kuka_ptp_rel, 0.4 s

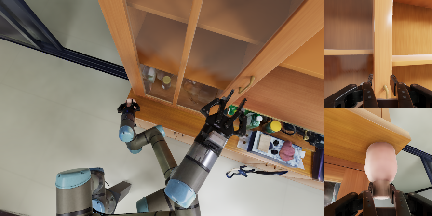R joints 133 -38 75 -176 -104 12, 620 362 80, 70 32 -64, -42 91 0, 33. L joints 27 -82 64 -162 -42 -180, 574 -93 783, 97 -26 0, -26 -97 0, 36. Camera 338 52 1363, 24 8 -97, 33 -94 0

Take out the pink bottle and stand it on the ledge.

R: PTP_REL {A1 0.03, A2 -0.05, A3 -0.02, A4 -0.06, A5 -0.05, A6 -0.01}
R: GRIP(51.8)
